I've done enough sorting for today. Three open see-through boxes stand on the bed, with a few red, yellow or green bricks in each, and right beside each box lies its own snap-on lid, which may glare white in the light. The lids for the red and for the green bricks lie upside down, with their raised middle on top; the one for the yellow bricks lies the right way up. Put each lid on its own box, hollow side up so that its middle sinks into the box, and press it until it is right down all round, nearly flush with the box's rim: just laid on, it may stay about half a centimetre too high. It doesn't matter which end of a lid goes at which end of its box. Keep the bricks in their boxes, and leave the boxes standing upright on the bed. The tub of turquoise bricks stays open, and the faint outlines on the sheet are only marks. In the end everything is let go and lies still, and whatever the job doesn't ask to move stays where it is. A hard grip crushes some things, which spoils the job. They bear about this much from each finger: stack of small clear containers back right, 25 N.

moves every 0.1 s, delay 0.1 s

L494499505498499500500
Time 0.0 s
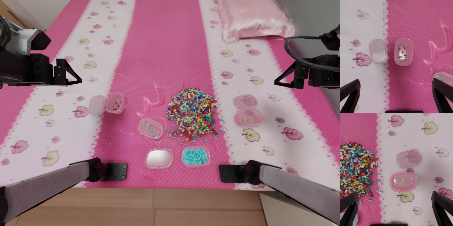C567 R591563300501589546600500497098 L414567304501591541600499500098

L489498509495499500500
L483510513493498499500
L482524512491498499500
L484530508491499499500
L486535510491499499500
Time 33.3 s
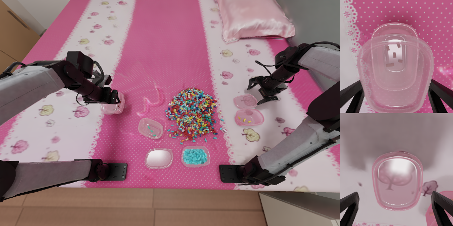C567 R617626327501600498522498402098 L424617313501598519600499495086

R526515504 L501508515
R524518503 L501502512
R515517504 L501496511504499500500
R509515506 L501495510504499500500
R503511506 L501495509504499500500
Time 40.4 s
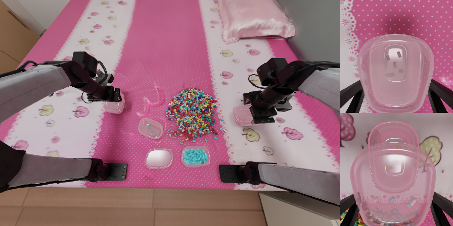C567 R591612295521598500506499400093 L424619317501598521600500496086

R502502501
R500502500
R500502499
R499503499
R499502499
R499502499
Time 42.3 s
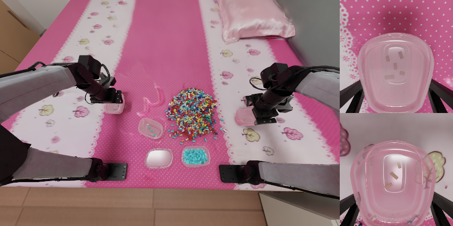C567 R598618296523597497506495400093 L424624316501599515600499496086

R502499501 L501507500500500500500
R501498501 L501505502503500500500
R501499500 L501508502
L501510502
L501511498498500500500
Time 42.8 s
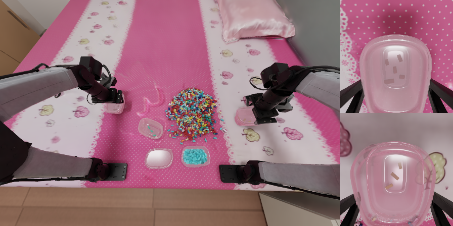C567 R599618296523597497506496400093 L424625318501598518600500496086

L501512496495500500500
L501513495495500500500
L501514492491500500500
L501516489488500499500
L501517487485500499500
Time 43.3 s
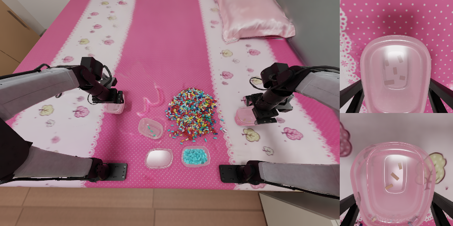C567 R599618296523597497506495400093 L424626318500599516600500496086

L501518485482500499500
L500520483480500500500
L501519483483500500500
L501519483486500500500
L501519483489500499500
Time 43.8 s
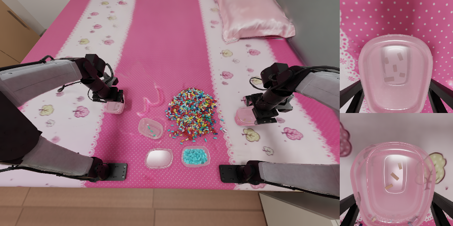C567 R599618296523597497506495400093 L424626318500600506600500496086

L500519485490500499500
L501519485490500499500
L501519485490500499500
L501519485490500499500
L501519485490500499500
L500519485490500499500
R500502500499500500500 L500510493495500500500
R500504500498500500500 L500501500500500500500
R500507499497500500500 L500501500500500500514
R500509499496500500500 L500501499499500500513
R500511498495500501500 L500499498499500500508
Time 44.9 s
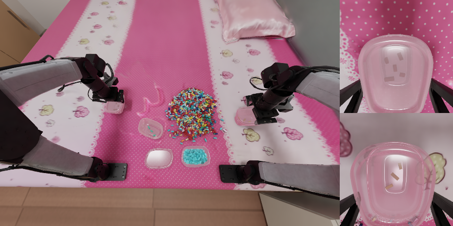C567 R599618296524597497506496400093 L424626318500600506600500496097

R499513498494500501500 L501497498
R499513497494500501500 L501487499
R499513498494500501500 L500477499
R499513497494500501500 L507467492499507500500
R499513497494500501500 L514460485500515500500
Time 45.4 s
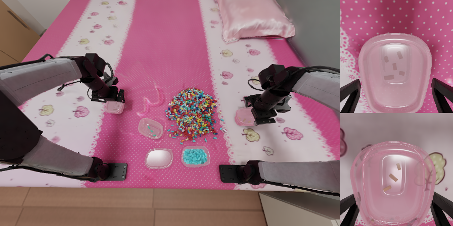C567 R599620295523597493506492401093 L424624318500600505600500495097

R499511498495500501500 L514466483500514500500
R501509498498500500500 L518471476500516500500
R503508499501500499500 L522477472500517500500
R503508499502500499500 L522482471500517500500
R504507499 L524486466499518501500
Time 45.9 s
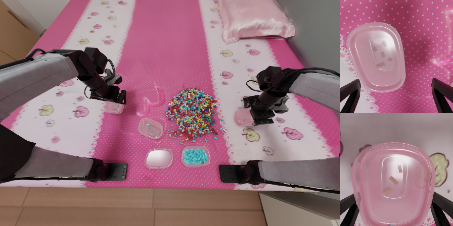C567 R599623295523597494506492400093 L433615310500600505597501474097

R505508499 L524488464498518501500
R504509498 L521490468498516501500
R502510497497500500500 L522490467498517501500
R501512496497500502500 L522490466499517501500
R500512496496500502500 L520491467499516500500
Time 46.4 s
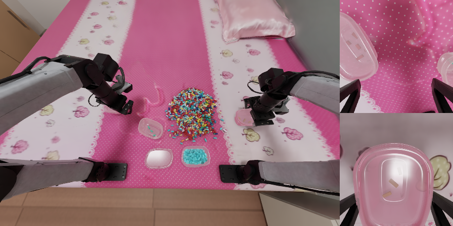C567 R600623295524597495505494400093 L444614299500600504588501453097

R498513495496500506500 L520491466499517500500
R496513495495500510500 L521491466499517501500
R495513494495500511500 L520493468498516501500
R493513494494499513500 L521493466498516501500
R492513494494499514500 L520494466498516501500
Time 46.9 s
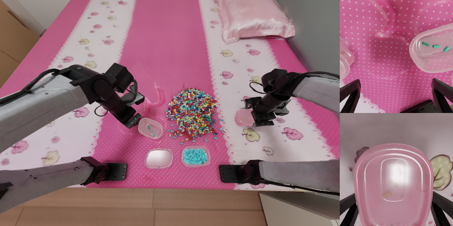C567 R601624295517598496505495400093 L454612287500600503575502434097

R491514494493499514500 L518494468498515501500
R492514495494499511500 L519493467499515501500
R492513494494499508500 L519494466499515501500
R492513494494499507500 L517494469499513501500
R492513494494499506500 L517494469498513501500
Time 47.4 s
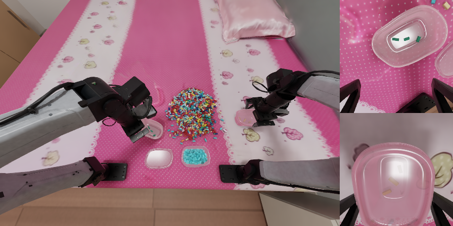C567 R601624295510599495505495400093 L465612275500600502555502417097

R492513495494499506500 L519495468498514501500
R493513495494499506500 L517495470498512501500
R493513495494499506500 L519496470498513501500
R493513495494499506500 L520497470498513501500
R493513495494499506500 L520497473498512501500
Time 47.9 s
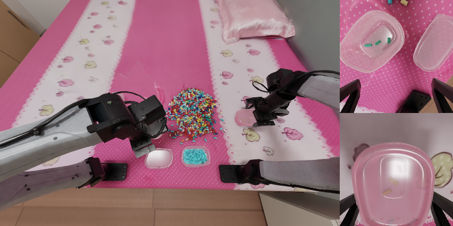C567 R601624295510599495505495400093 L474612263499600501536501407097

R493513495494499505500 L522499473499513500500
R493513495494499505500 L524499475499513499500
R493513495495499505500 L524499477499512499500
R493513495494499505500 L522504483499511498500
R493513495494499505500 L518507488499509498500
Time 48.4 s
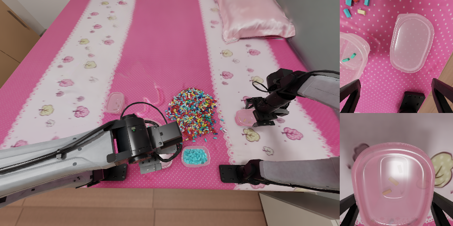C567 R601624295510599495505495400093 L481615252496600500516501401097

R492513494494499505500 L515508490499508498500
R493513495494499505500 L512509491499508498500
R493513495494499505500 L507509494499507499500
R493513495494499505500 L503509496499506499500
R493513495494499505500 L501509498499505500500
